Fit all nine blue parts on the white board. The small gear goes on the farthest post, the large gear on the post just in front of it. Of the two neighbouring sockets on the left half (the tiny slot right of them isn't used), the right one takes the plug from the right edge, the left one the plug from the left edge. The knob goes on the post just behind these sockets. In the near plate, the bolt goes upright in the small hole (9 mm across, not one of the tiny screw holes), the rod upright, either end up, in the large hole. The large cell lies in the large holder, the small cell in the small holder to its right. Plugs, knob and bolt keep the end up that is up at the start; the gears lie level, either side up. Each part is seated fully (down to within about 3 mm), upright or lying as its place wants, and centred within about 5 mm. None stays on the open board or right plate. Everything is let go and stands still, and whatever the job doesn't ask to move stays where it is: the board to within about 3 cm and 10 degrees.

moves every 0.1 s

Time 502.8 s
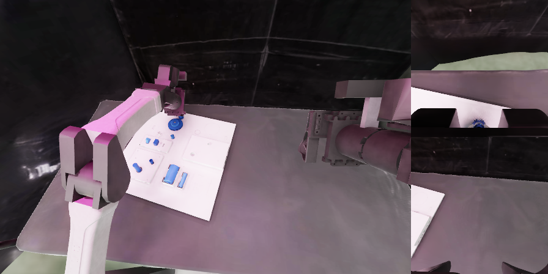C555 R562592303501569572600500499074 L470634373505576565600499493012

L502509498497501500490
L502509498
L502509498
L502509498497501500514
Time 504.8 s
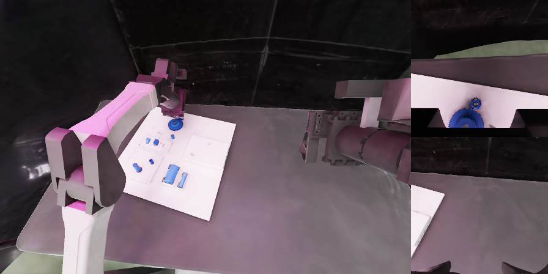C555 R562592303501569572600500499074 L470628364507582556599500488029

L481490448484507506500
L481506446482506506500
L484512456485505505500
L486510468489503504500
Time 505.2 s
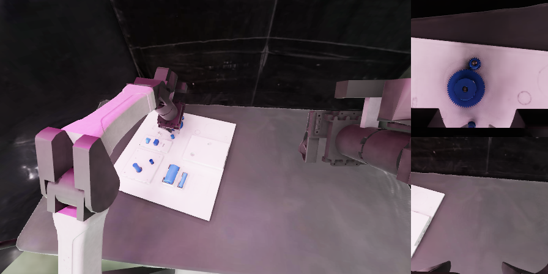C555 R562592303501569572600500499074 L467635349505593537598502482029

L490496486497502502500
L493488498
L494485502504501500500
L494485502504501500500
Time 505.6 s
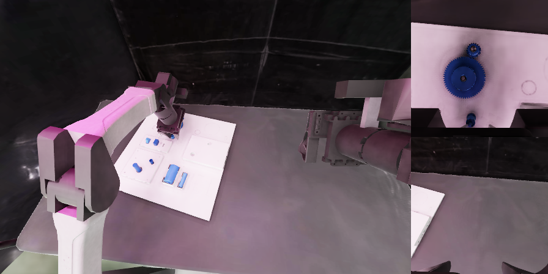C555 R562592303501569572600500499074 L466637346504594533598502481029

L494484503504500500500
L494484503504500500500
L494485502504500500500
L494484503504500500500
L495485502504500500500
L496485503504500500500
L497488503503500500500
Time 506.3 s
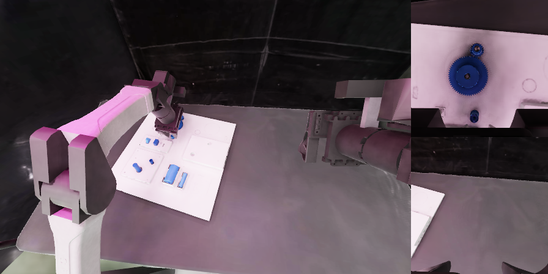C555 R562592303501569572600500499074 L465635346504594534598502481029

L499493503
L500498502
L500501502
L500501502
L500501502
L500501502
L501501502
hold
L501500502
hold
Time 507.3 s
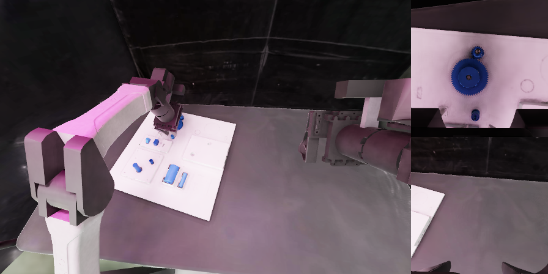C555 R562592303501569572600500499074 L465633346505593536598503481029

hold
L501503500
L500504499
L500504499
L500504499
L500504499
L499506500
L498508502499500501500
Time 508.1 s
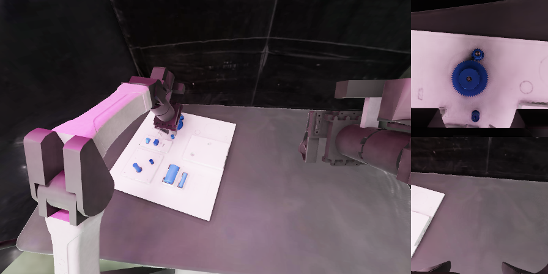C555 R562592303501569572600500499074 L465632347505593537598503481029

L497513504499499502500
L497517505498499503500
L497518504498499503500
L497516504498499503500
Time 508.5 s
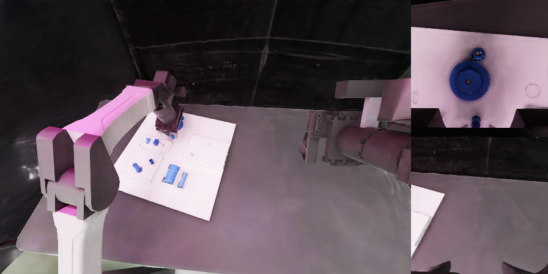C555 R562592303501569572600500499074 L465636347504594535598503481029

L497510502
L498506502
L498503501
L498502501
L498502501
L499502501
L499502501
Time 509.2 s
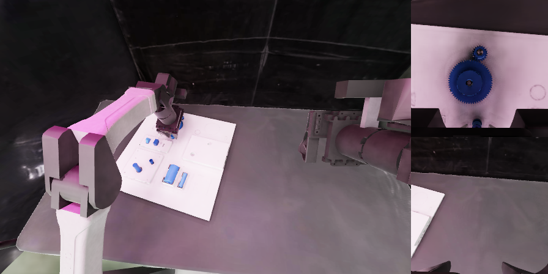C555 R562592303501569572600500499074 L464639348502594534598504481029

L499502501
L499502501
L500502500
L500502500
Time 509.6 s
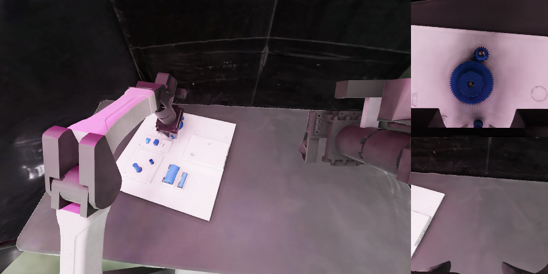C555 R562592303501569572600500499074 L464639348502594534598505481029

L500502500
L500502499
hold
hold
hold
